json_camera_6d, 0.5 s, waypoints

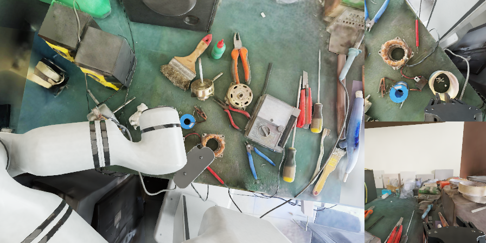R 591 23 553, 5 -95 31, 100 6 1, 64. L -61 70 600, -10 16 98, -73 66 -18, 18. Camera 692, 2 -4 -100
{"right": {"position": [0.591, 0.023, 0.553], "rotation": [0.027, -0.309, -0.951, 0.998, 0.058, 0.010], "gripper": 0.064}, "left": {"position": [-0.061, 0.070, 0.600], "rotation": [0.679, 0.732, -0.050, -0.727, 0.662, -0.184], "gripper": 0.018}}

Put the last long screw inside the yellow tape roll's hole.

{"right": {"position": [0.591, 0.023, 0.553], "rotation": [0.027, -0.309, -0.951, 0.998, 0.058, 0.010], "gripper": 0.064}, "left": {"position": [-0.021, -0.043, 0.655], "rotation": [0.472, 0.881, -0.030, -0.882, 0.470, -0.040], "gripper": 0.019}}
